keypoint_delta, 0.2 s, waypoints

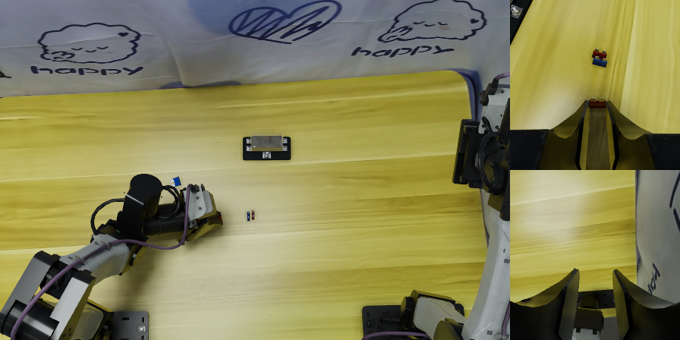R 355 1048 274, 4 87 49, 100 0 -8, 35. L -77 1304 231, 89 41 19, 25 -10 -96, 18. Camera 1338, 0 97 25, 100 0 0

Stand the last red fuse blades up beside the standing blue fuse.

R500501500496498502505498502 L512496525512455478530448445
